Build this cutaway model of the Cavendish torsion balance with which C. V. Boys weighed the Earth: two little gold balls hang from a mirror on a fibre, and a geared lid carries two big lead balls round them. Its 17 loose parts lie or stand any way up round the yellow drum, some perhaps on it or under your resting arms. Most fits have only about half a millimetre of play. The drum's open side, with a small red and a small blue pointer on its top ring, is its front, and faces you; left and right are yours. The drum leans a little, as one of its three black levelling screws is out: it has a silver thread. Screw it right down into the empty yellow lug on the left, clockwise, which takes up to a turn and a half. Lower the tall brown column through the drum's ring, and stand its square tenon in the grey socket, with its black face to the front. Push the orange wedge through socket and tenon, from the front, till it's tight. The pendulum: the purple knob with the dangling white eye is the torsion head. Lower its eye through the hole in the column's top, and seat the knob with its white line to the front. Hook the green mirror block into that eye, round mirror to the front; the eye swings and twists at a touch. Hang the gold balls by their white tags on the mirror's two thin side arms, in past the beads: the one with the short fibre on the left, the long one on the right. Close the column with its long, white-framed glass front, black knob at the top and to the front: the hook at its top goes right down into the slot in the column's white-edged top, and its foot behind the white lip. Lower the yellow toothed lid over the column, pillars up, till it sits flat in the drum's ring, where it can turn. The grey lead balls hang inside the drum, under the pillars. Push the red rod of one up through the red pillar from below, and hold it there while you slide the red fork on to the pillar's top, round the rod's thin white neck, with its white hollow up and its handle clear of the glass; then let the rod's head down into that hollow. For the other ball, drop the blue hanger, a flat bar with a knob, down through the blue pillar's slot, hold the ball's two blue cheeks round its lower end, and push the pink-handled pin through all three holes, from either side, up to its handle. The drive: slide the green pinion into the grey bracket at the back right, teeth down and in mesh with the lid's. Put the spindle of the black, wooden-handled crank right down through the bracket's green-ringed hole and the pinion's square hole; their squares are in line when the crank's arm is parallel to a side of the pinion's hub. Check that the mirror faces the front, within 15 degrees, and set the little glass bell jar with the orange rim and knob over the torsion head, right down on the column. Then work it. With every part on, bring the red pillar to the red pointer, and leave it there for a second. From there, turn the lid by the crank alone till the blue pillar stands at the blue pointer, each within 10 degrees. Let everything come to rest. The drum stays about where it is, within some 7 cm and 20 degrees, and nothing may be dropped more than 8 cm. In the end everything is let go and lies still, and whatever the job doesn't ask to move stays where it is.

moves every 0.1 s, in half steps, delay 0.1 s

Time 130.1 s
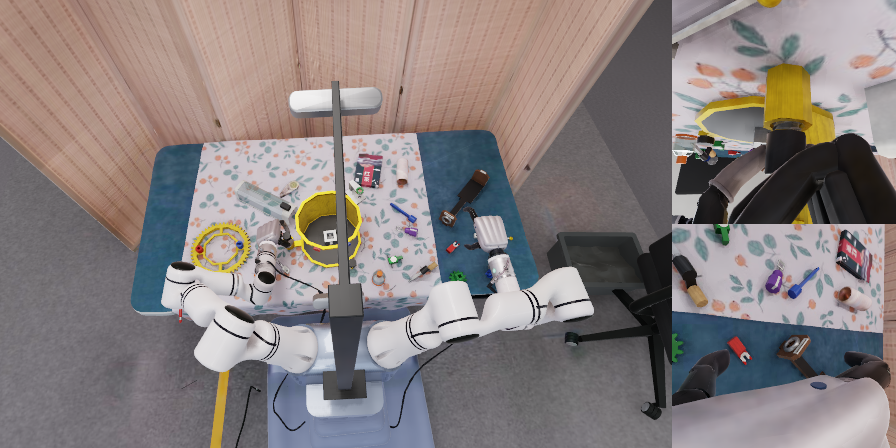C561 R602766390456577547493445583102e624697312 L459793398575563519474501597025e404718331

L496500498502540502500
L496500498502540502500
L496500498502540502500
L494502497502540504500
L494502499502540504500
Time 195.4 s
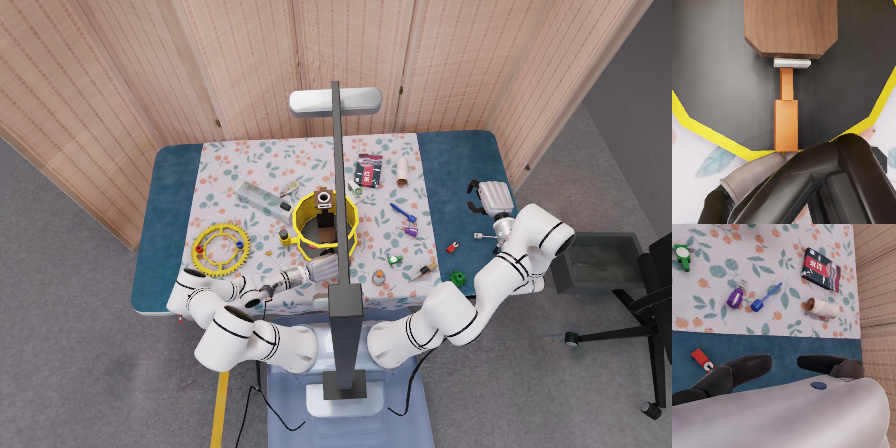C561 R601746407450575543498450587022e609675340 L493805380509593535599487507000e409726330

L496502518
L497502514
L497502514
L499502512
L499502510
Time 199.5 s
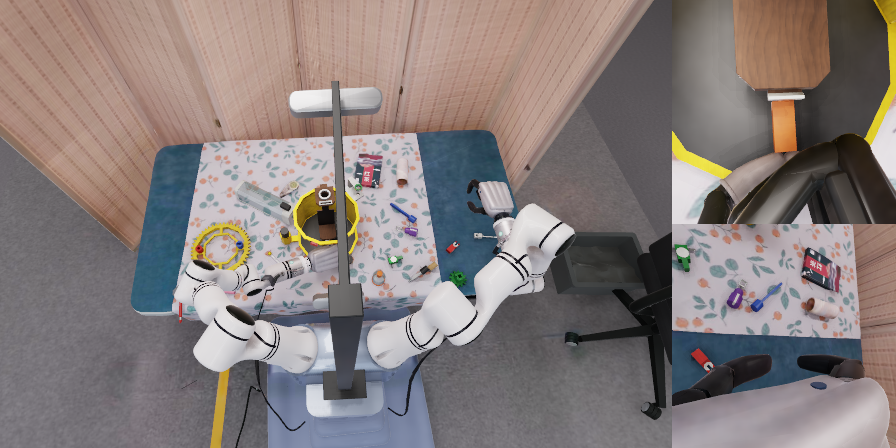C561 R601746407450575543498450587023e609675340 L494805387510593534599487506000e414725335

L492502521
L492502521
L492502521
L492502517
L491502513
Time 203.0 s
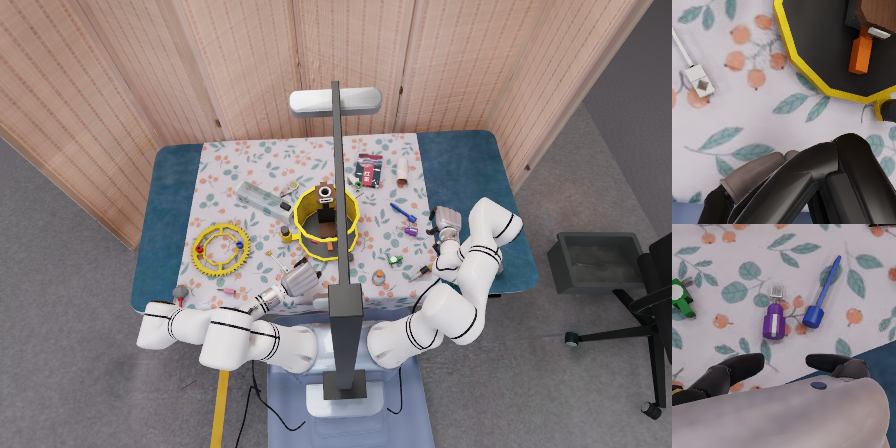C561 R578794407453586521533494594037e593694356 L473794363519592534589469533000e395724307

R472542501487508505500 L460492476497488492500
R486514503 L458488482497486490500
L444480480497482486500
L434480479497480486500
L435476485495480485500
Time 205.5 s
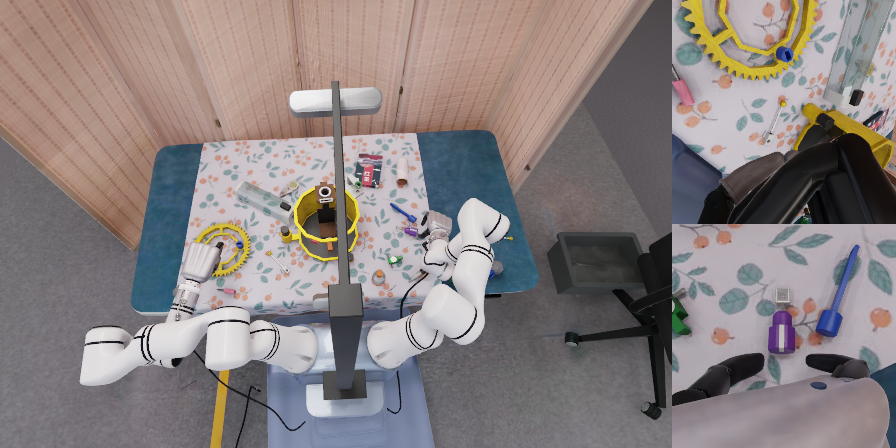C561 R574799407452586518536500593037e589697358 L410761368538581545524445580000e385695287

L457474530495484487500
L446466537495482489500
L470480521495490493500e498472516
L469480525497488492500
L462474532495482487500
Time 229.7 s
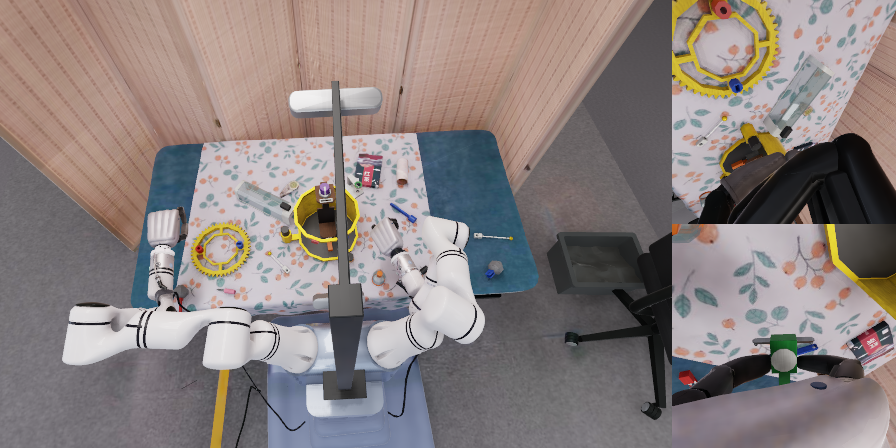C561 R539777393513585551428473564021e571714360 L389746386540575553484449585000e385679294

R465462508526476485500e519502496
R467464509526480487500
R463464506528478485500
R457464504528478485500e500500500
R456466501528478483500e508498499
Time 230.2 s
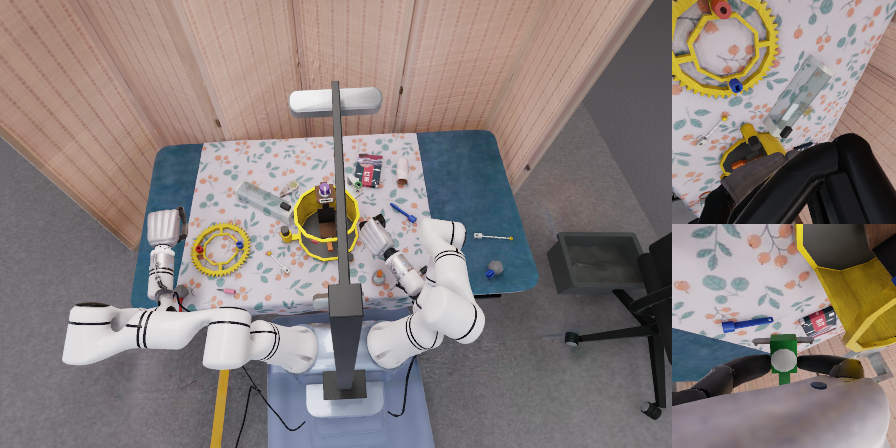C561 R529767394512567573413472540021e569715360 L389746386540575553484449585000e385679294

R458468502526480487500
R454466499526480485500
R448468497528480483500
R444470494528480485500e502496500
R445472492528480485500e512496501
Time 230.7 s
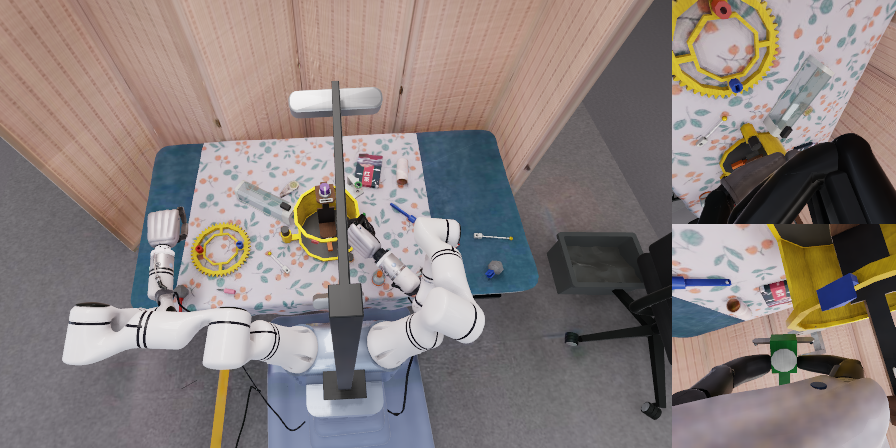C561 R516759394506545589403480516021e566714361 L389746386540575553484449585000e385679294

R446474494528482485500
R443476492530482485500
R437480487530480485500
R437486487530480485500e480496502
R439496492530480485500e482504498
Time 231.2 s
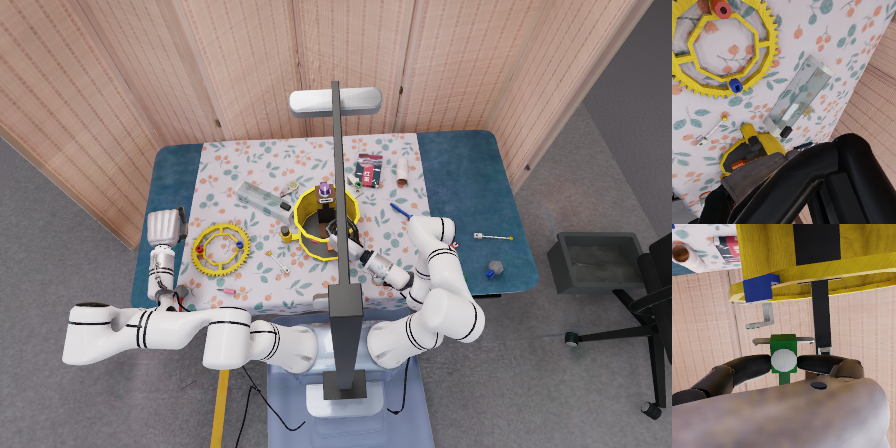C561 R501753391494519598400493496021e562713361 L389746386540575553484449585000e385679294

R442502494530482487500
R464500496519488494500
R484504514506496499500
R493504529
R493502531
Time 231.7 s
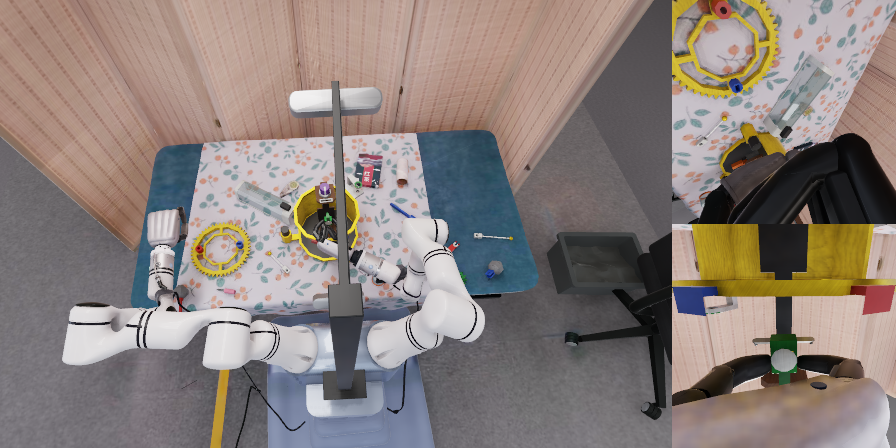C561 R493755393487507599401500487021e559714361 L389746386540575553484449585000e385679294

R496498520
R498498518
R496498518
R498498518
R498498516
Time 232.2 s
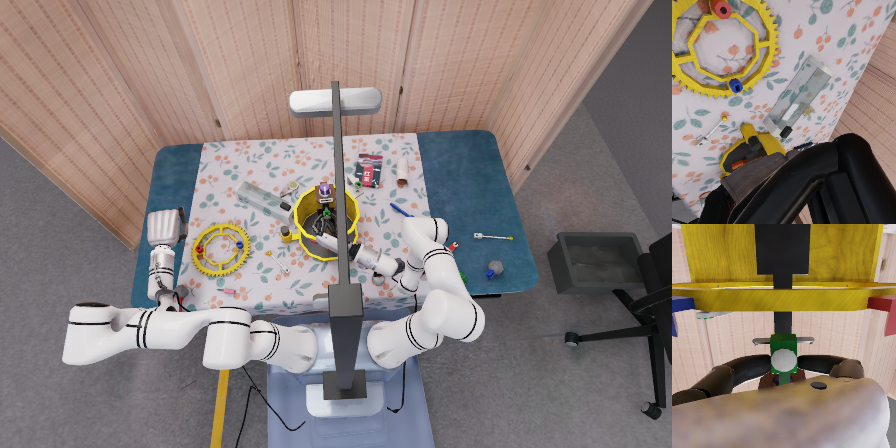C561 R493755398487507599401500487021e559713361 L389746386540575553484449585000e385679294

R498498518
R498498518
R499498514
R499498508
R498498504
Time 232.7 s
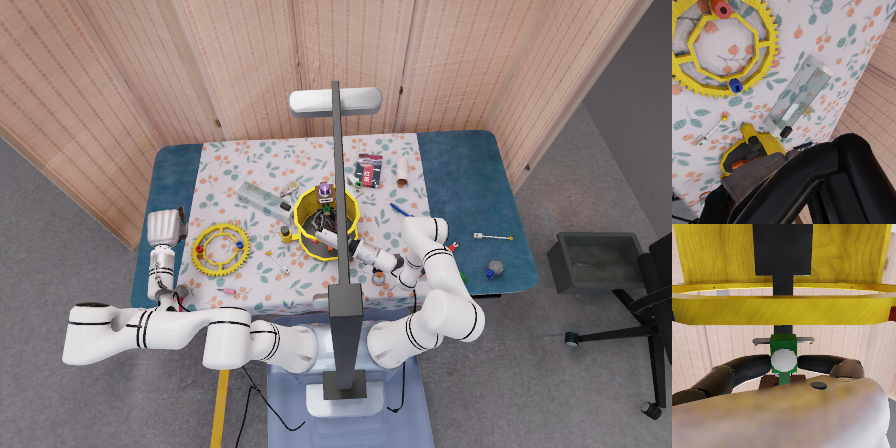C561 R492755401487507599401500487021e559713361 L389746386540575553484449585000e385679294

hold
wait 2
R501496506500498502500
R505496511500496504500
R505498513
R503500512
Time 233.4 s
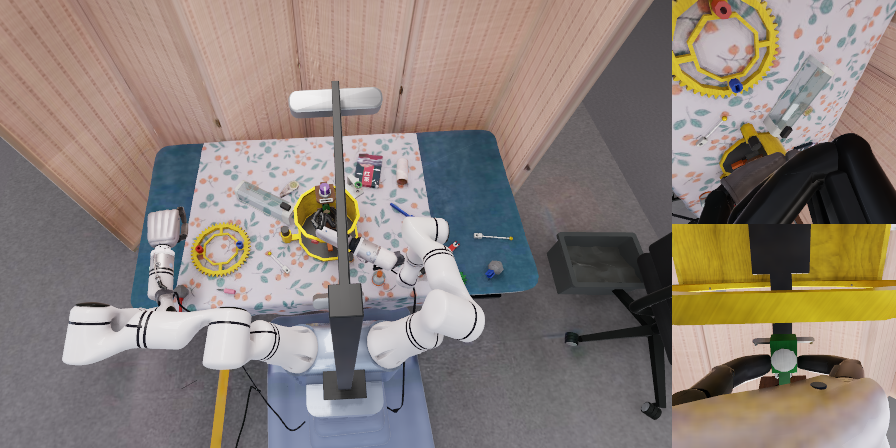C561 R492755403485506599401498486021e559713361 L389746386540575553484449585000e385679294

R501500512
R501500512
R501500512
R501498512
R499498512
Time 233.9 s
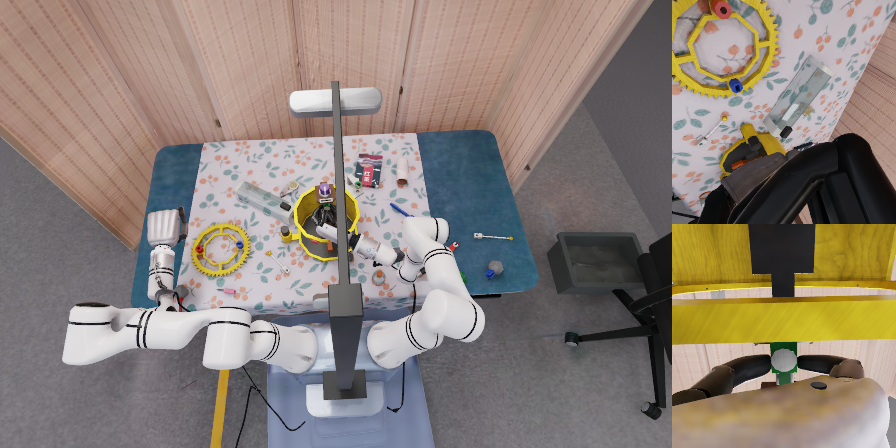C561 R492755406485507599401498485021e559713361 L389746386540575553484449585000e385679294

R499498514
R499498514
R499500512
R499502506
R500506500
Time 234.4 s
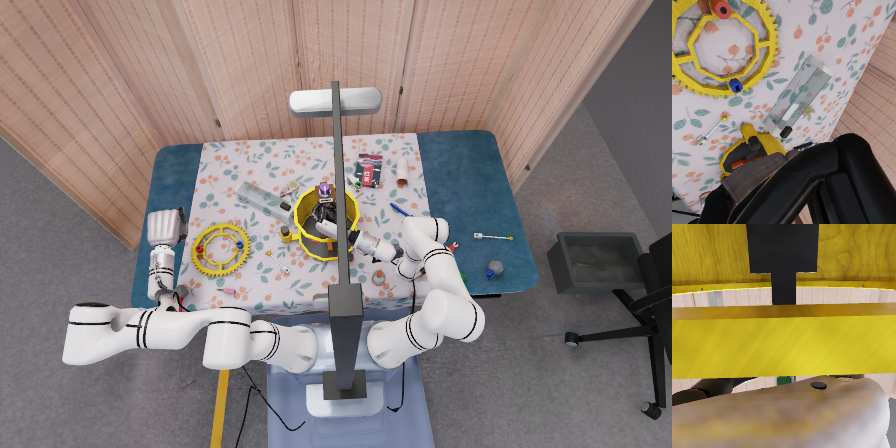C561 R492755408485506599401498485021e559713361 L389746386540575553484449585000e385679294

R502508498
R502510498
R502506498
hold
hold
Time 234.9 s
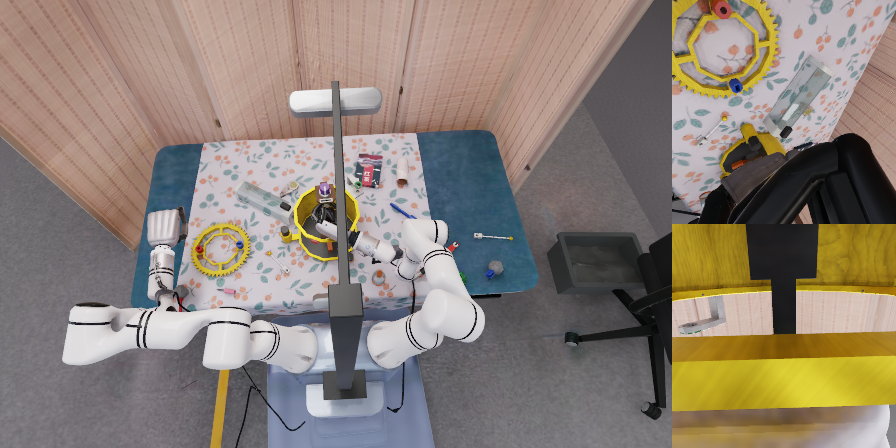C561 R492756408486506599401498486021e559715361 L389746386540575553484449585000e385679294

hold
R500502498500500500519
R500500500500500500519
R500500500502500500508
hold
hold
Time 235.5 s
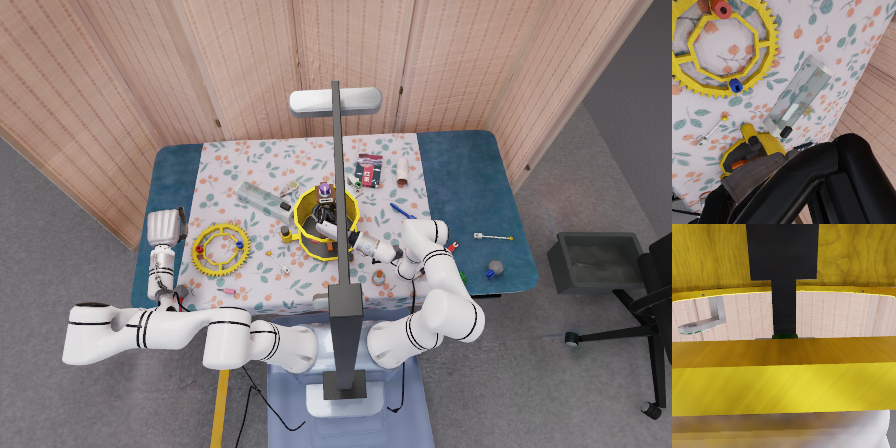C561 R492756408485506599401498486028e559715360 L389746386540575553484449585000e385679294

hold
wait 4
R504498476
R507498450
R520498446494504503500
R531496453491510505500
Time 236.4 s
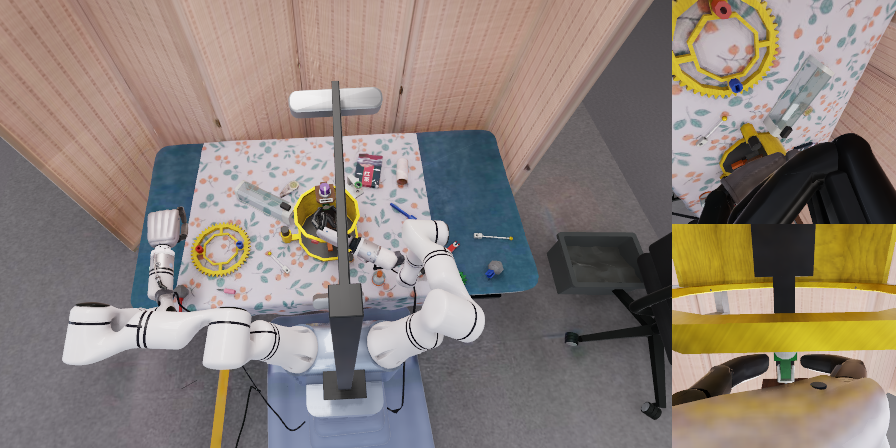C561 R494756400487505599401498487028e560715360 L389746386540575553484449585000e385679294

R550492481487520511500
R566492503484528514500
R545492509491520509500
R543498509489520509500
R561498512487526513500
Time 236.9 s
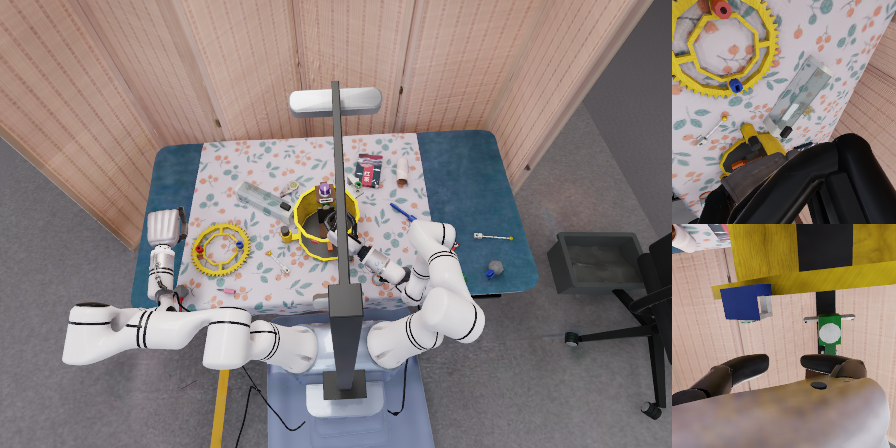C561 R506754399504514599401489505028e565717359 L389746386540575553484449585000e385679294

R543498509491518511500
R545500509491520509500e535514490
R561504510489526513500e546518485
R545504509491518511500
R545506509491518509500
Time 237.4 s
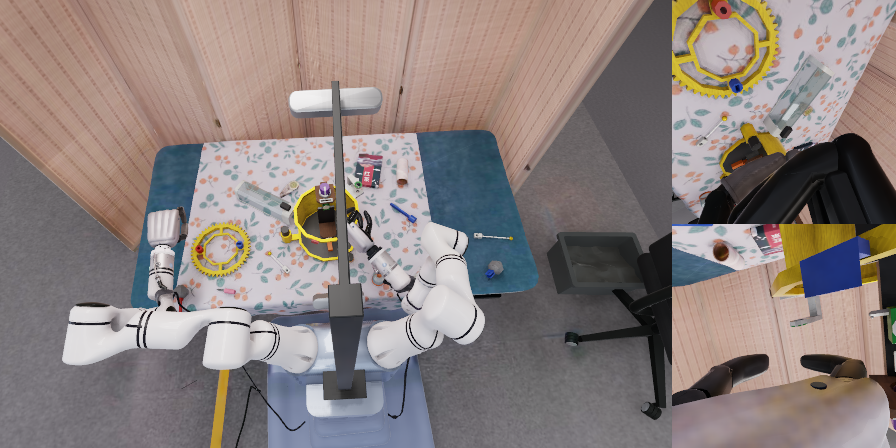C561 R519755401520524595405481525028e573720356 L389746386540575553484449585000e385679294

R559510510487526513500
R549508509489520511500
R547512509491518511500e538514480
R561516510489524513500e547516475
R551514509491520509500
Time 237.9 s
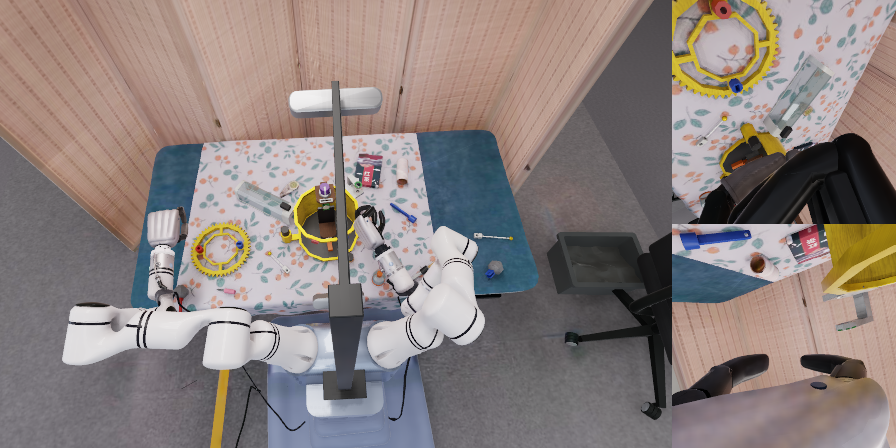C561 R534758403535535587414475545028e579723353 L389746386540575553484449585000e385679294

R549516509489518509500
R559522512487524513500
R553518512491522511500
R551518509491520509500e531510477
R559524510489522511500e535510473
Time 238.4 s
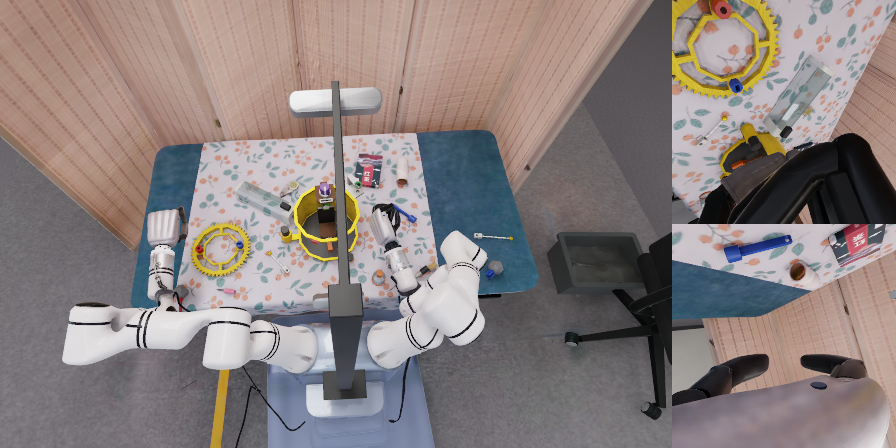C561 R547763405546546576426473562028e586725349 L389746386540575553484449585000e385679294

R553524510491520511500
R553526510491518511500
R559530512489520511500
R557526512489520509500
R555528510489520509500
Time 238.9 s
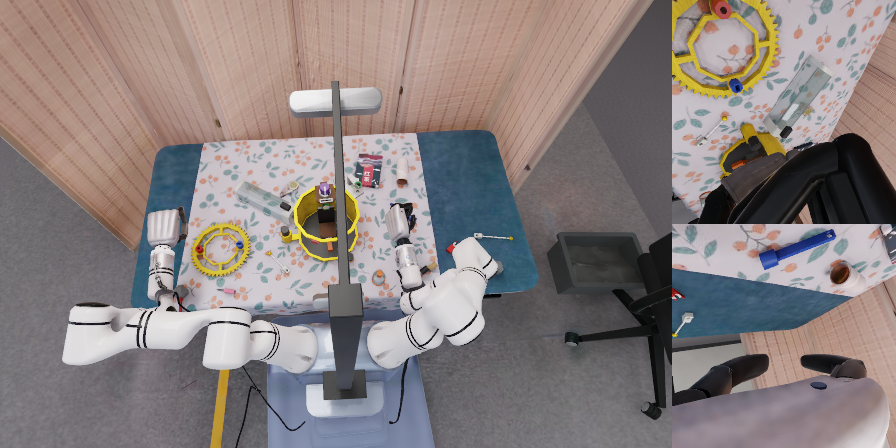C561 R561770408554557562441474576028e591727345 L389746386540575553484449585000e385679294

R559532510489522511500
R557532512491520509500
R557532512491520509500
R559534510489522511500
R559532508489520511500
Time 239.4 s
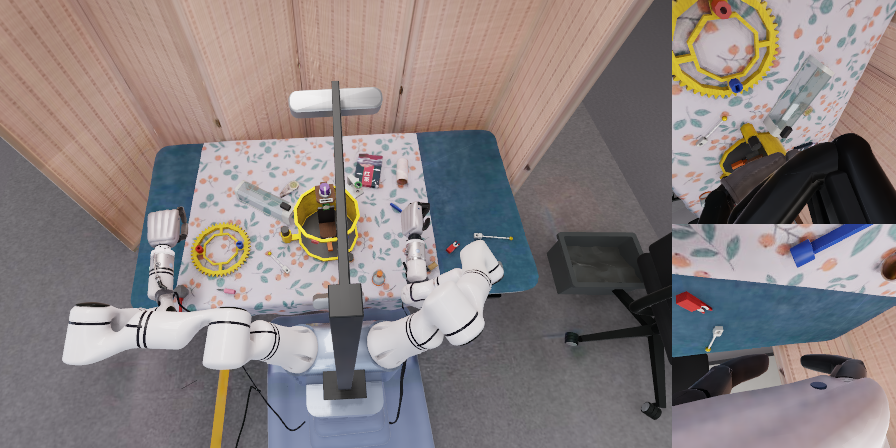C561 R576779410558568545459477588028e595726342 L389746386540575553484449585000e385679294

R559534508489520511500
R561536508489522509500
R557534510489520509500
R557534508489520511500
R562534506489522511500
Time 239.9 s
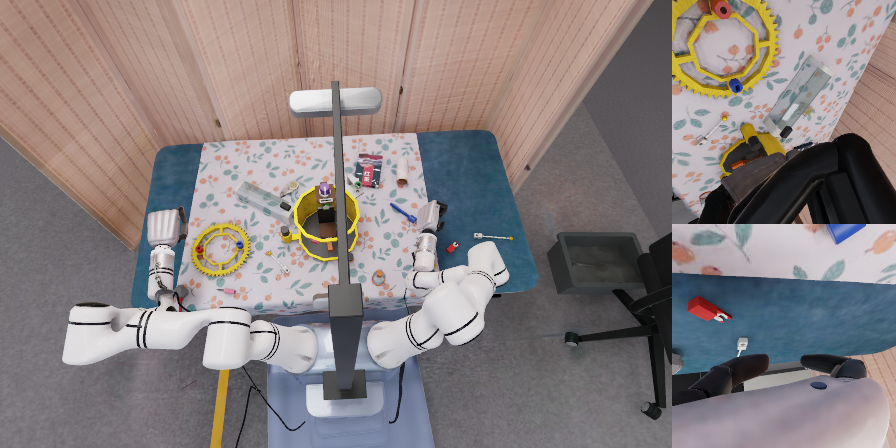C561 R591788412558577527477484596028e598725341 L389746386540575553484449585000e385679294

R560534506491520511500
R558532504489520511500
R556530502489520509500
R548524503491518509500
R532516501493512505500
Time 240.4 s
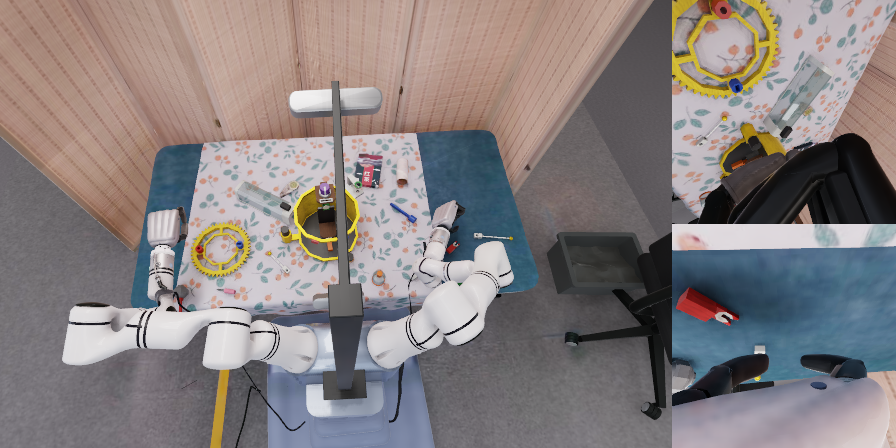C561 R606797412555583509496492600028e600723340 L389746386540575553484449585000e385679294

R526510501495510506500
R524510499495510506500
R526506499495510506500
R520506500495508506500
R516504500496506504500
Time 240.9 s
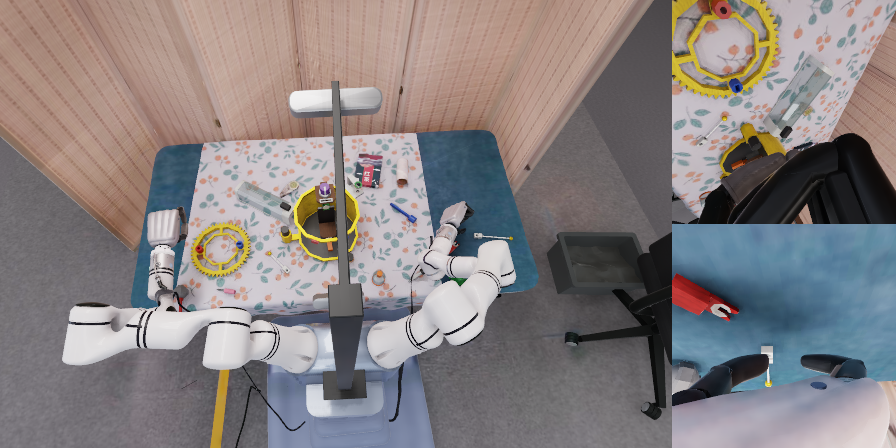C561 R612799411552585500504497600028e601722340 L389746386540575553484449585000e385679294

R514504499498504504500
R512504501498504504500
R514504499498506502500
R512502501498506502500
R504502502
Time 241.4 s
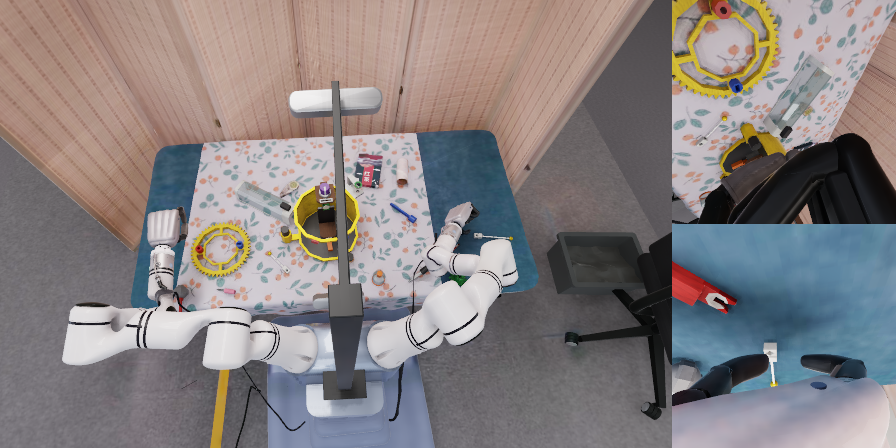C561 R616800411551586496509500600028e602721340 L389746386540575553484449585000e385679294

hold
R498498504
R498500504
R498500504
R498498502
R496498502
R496500502
hold
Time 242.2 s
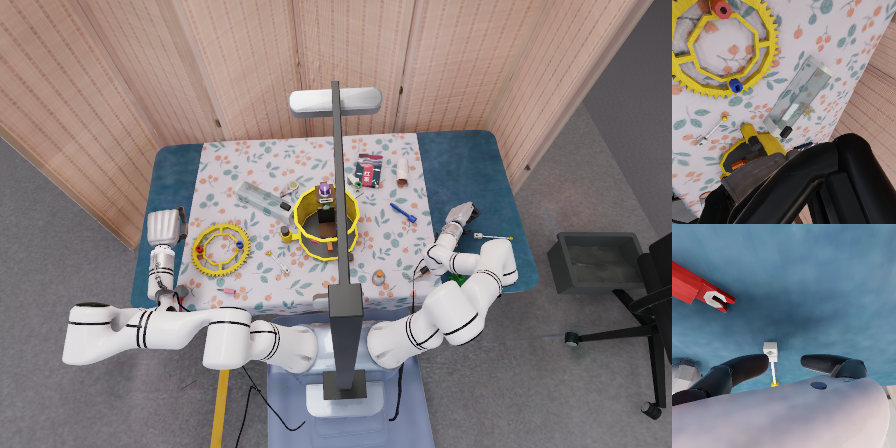C561 R616800411550586495509500600029e602721340 L389746386540575553484449585000e385679294

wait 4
R515510492
R530518485
R532522479
R524520486
R517520490
R515518492
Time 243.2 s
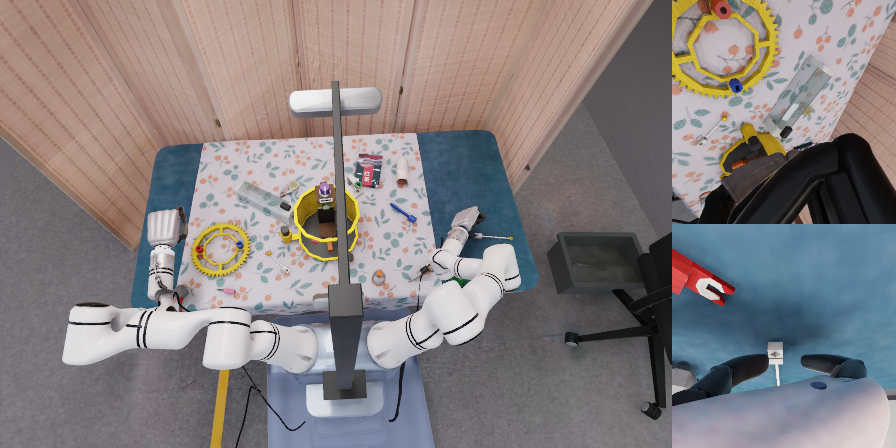C561 R622805408550587496510499600029e603722337 L389746386540575553484449585000e385679294

R511516493
R509512493
R509512495
R508514497
R506516497
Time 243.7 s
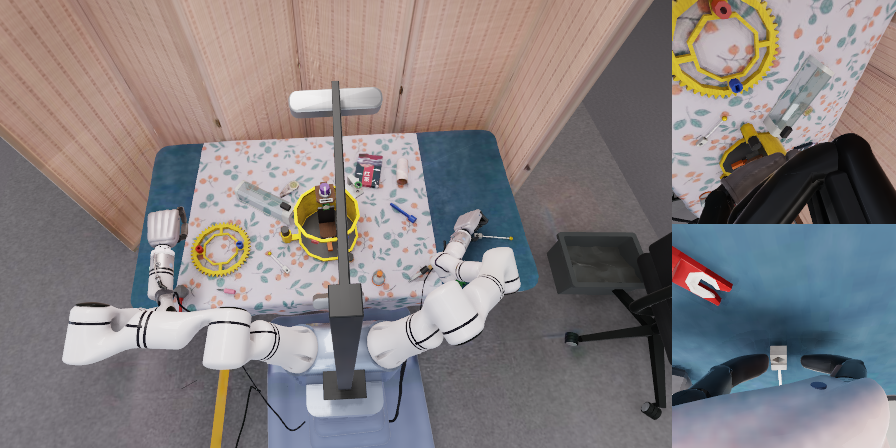C561 R625807407550586496510499600029e603724336 L389746386540575553484449585000e385679294

R504512496
R502506498
hold
hold
hold
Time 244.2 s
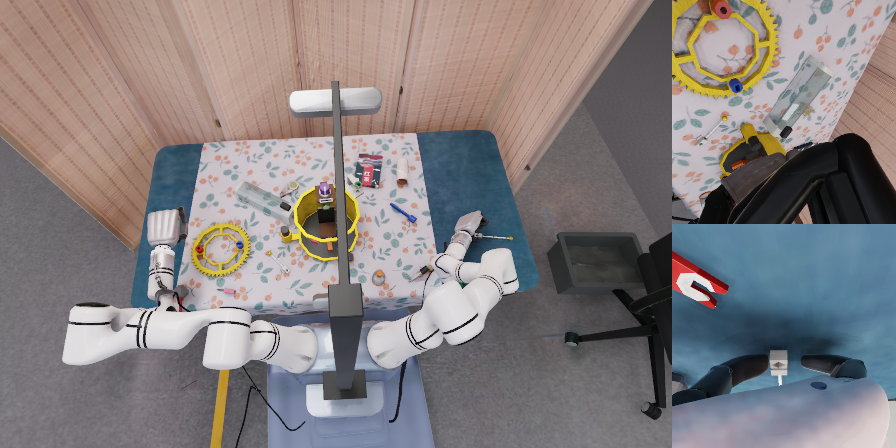C561 R625809407550586495509500600029e603725336 L389746386540575553484449585000e385679294

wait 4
R500502498500498502468
R500502498500498502468
R502500498500500500491
R500500500500500500491
R500500500500500500491
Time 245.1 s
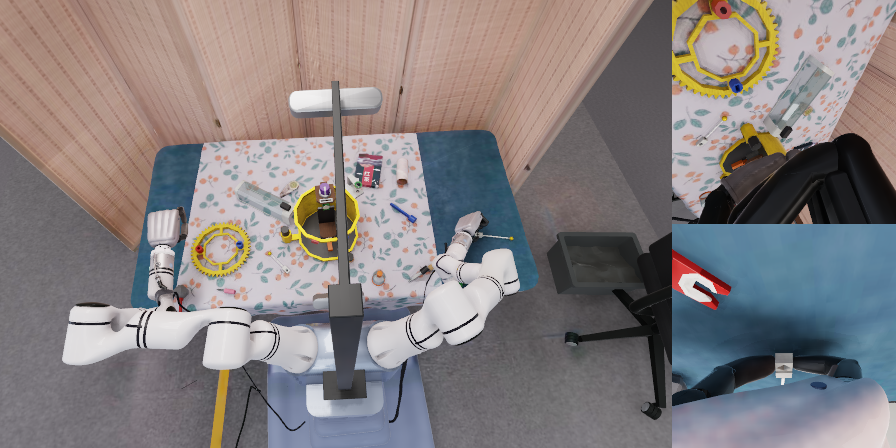C561 R625809407549587496509500600014e604723335 L389746386540575553484449585000e385679294

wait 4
R500476500500500500506
R500452500
R480434502501496510500
R458430502500492520500
R437430504499488528500
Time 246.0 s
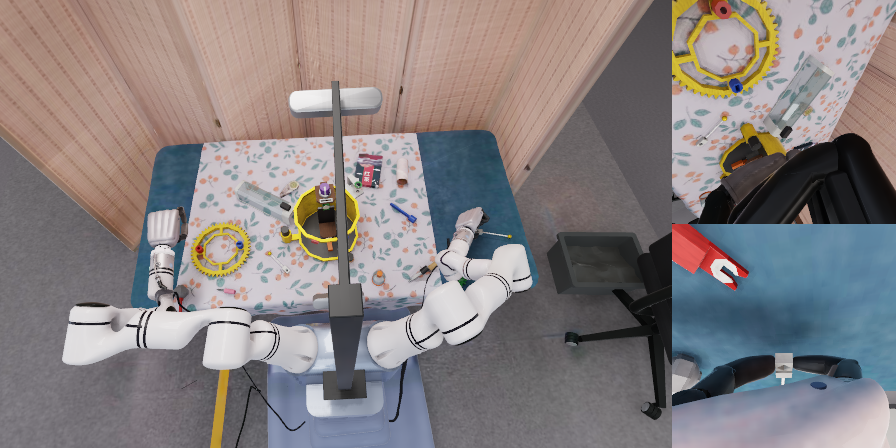C561 R620798407543590497505501600014e610714335 L389746386540575553484449585000e385679294

R425432504499486532500
R417430503498484534500
R415428503498484536500
R415426503496486534500
R415424503494488534500
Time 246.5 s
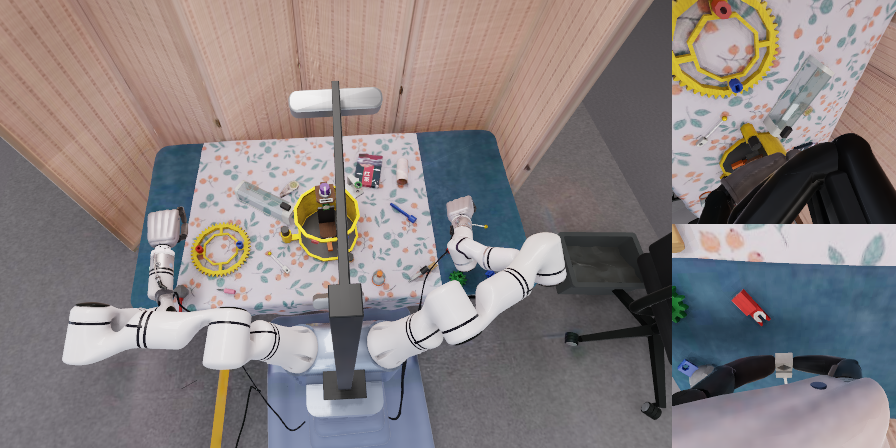C561 R599782407513599497492504600014e616693332 L389746386540575553484449585000e385679294

R411422503496488534500
R411422505497490532500
R409426503495490532500e484418498
R409424505497490532500
R411426503495492530500
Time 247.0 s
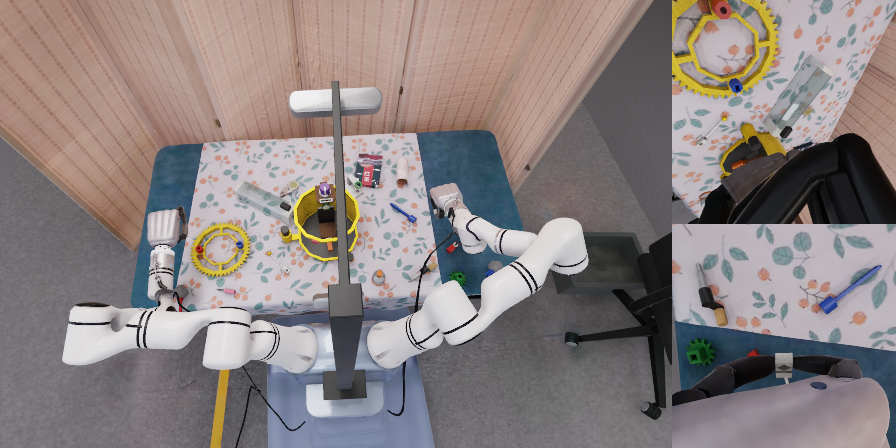C561 R576763407482598492482505598014e615673330 L389746386540575553484449585000e385679294

R407428502495494532500
R403428502495494532500
R405432500495496532500
R419444504497498528500
R433456503498500522500
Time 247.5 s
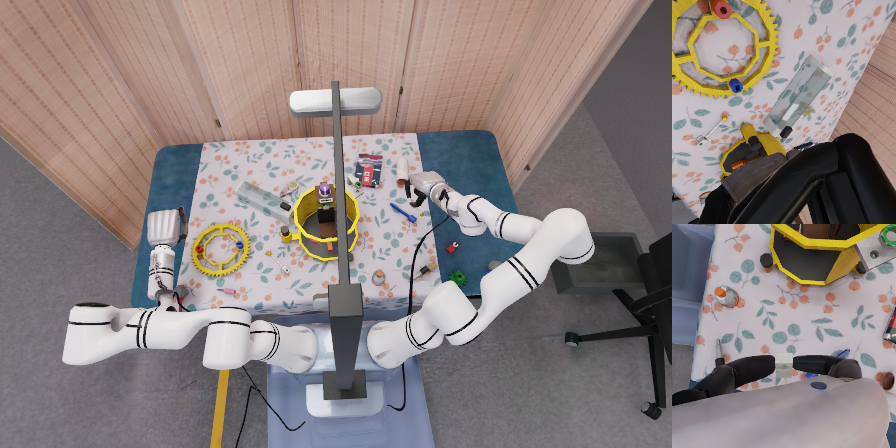C561 R553747407456589486478505597014e610662330 L389746386540575553484449585000e385679294

R439462502498500520500
R457472504499498514500
R466480502499500512500e489490507
R468482503499502510500
R468486499499498508500
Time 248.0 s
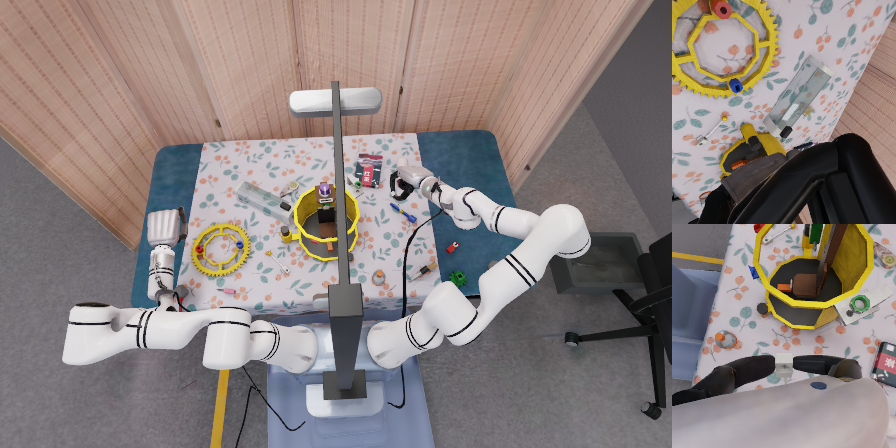C561 R541741407444581484479504598014e608660332 L389746386540575553484449585000e385679294

R474488499499500508500
R478488500499500508500
R480490500
R482492500500500504500
R484492500499500506500
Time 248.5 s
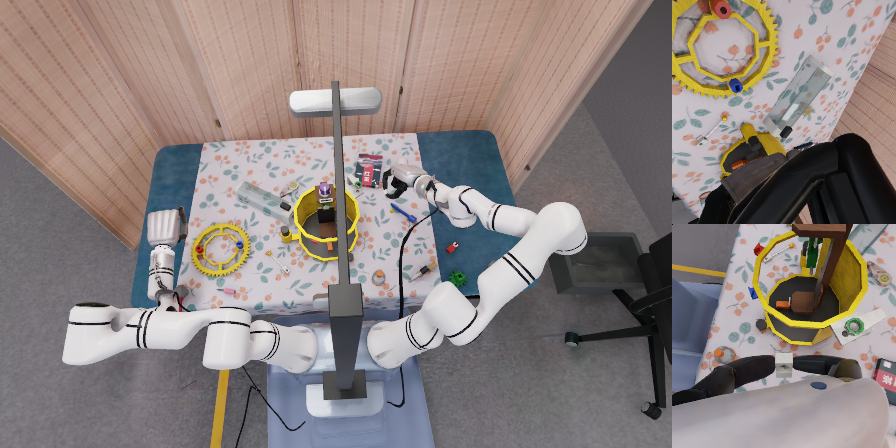C561 R536739407439578484479504598014e607660333 L389746386540575553484449585000e385679294

R486492501
R486492501500500504500
R490494501
R496496502
R498496502
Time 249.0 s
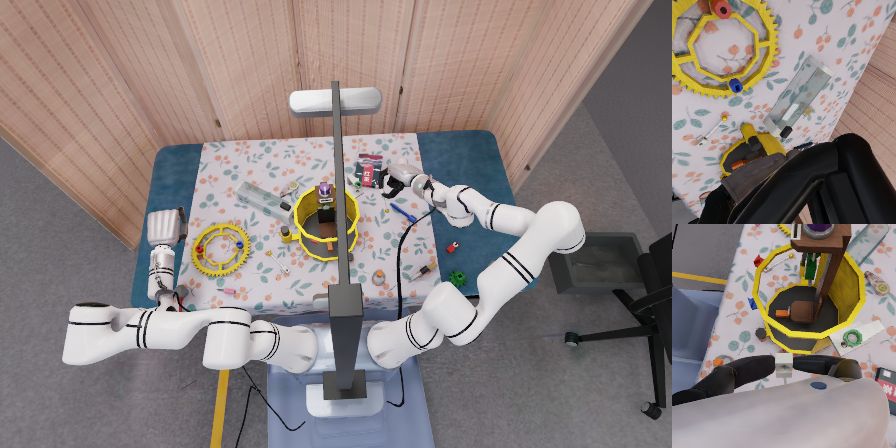C561 R534738407437576483478504598014e607660334 L389746386540575553484449585000e385679294

R498496502
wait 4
R472490501499502510500
R441482502498506520500
R426482496498504524500
R452490495498500516500
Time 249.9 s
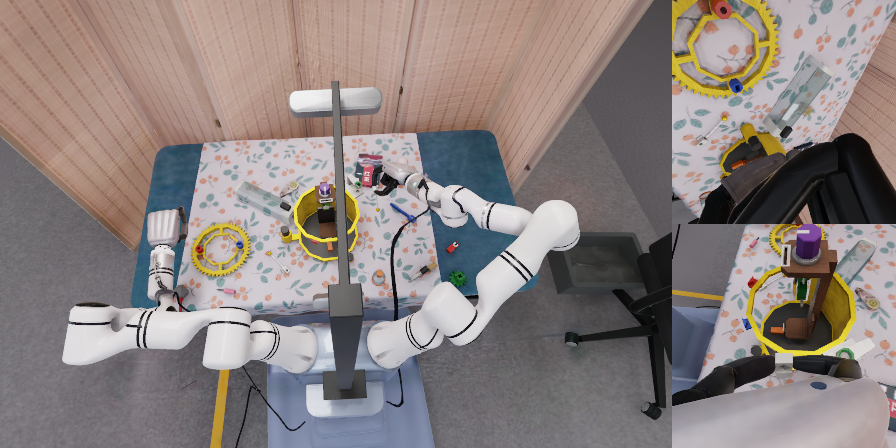C561 R525734408428568485482503598014e606664337 L389746386540575553484449585000e385679294

R452494497497502514500
R438494502496506520500
R426494498498504524500
R432516497498504522500
R438536500498506520500
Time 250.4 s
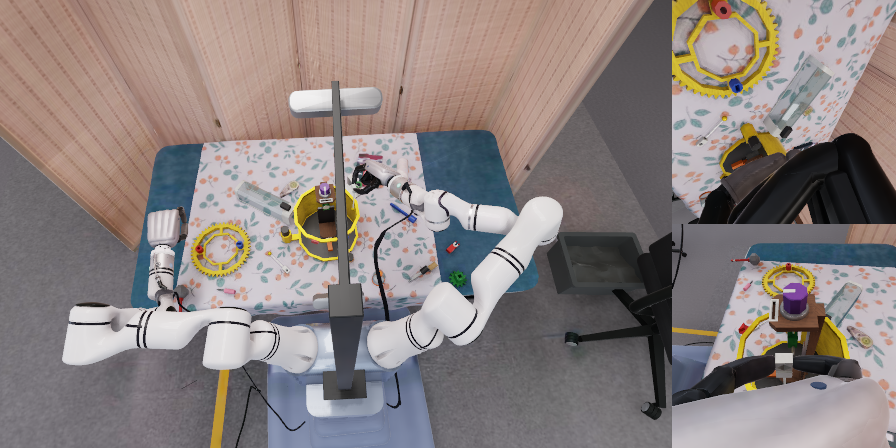C561 R510734408417554487486502599014e604677345 L389746386540575553484449585000e385679294

R452536497499504514500
R476548501
R491566507e489556509
R497572506e491552505
R496544500
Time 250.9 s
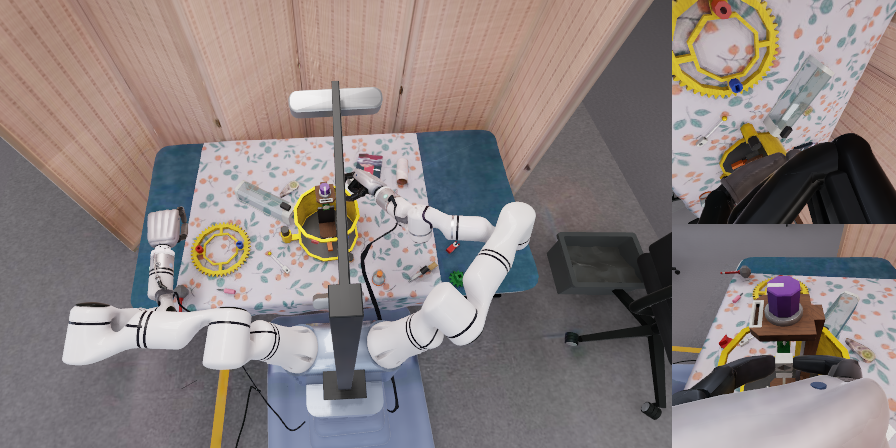C561 R504747410413549489488501599014e601694351 L389746386540575553484449585000e385679294

R496536500
R494536499
R494538497
R494530497
R496518498
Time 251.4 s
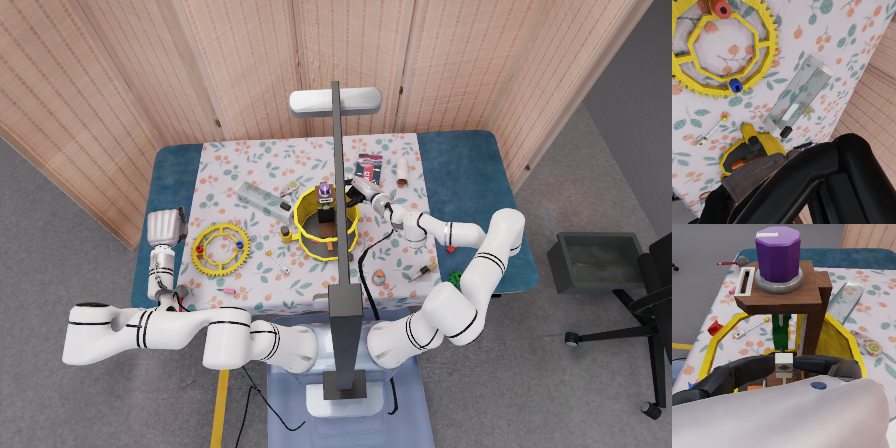C561 R502755410413549489488501599014e600702351 L389746386540575553484449585000e385679294

R496516496
R496516498
R496520498
R496518498
R496516496
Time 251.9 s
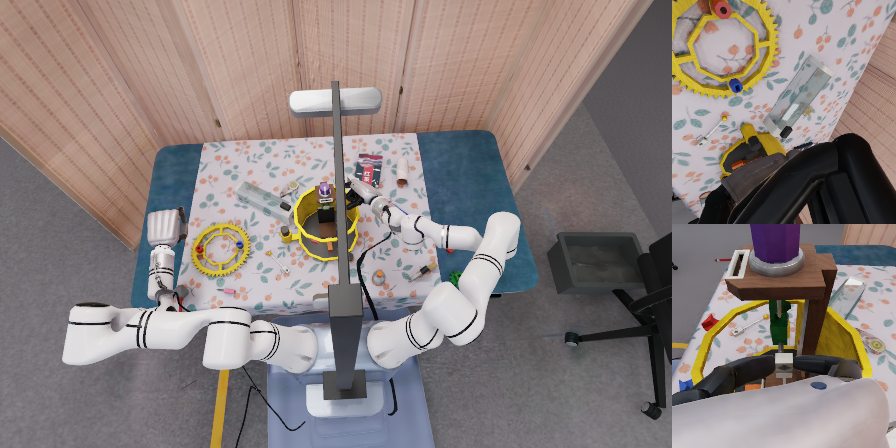C561 R502758410413549489488501599014e599706351 L389746386540575553484449585000e385679294

R496514496
R496510496
R498506498
hold
hold
